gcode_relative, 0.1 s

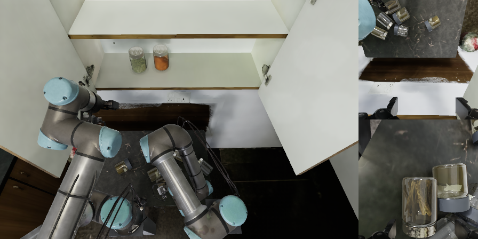R 243 50 116, 38 17 -91, 82 39 41, 88. L 377 299 782, 47 -1 -88, 0 100 -1, 87. Camera -111 -2 1432, 55 -2 -84, -2 -100 1

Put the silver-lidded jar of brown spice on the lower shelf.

T1 G91 G1 X5.6 Y2.8 Z-12.1 A0.8 B-1.8 C-0.1 S87.6
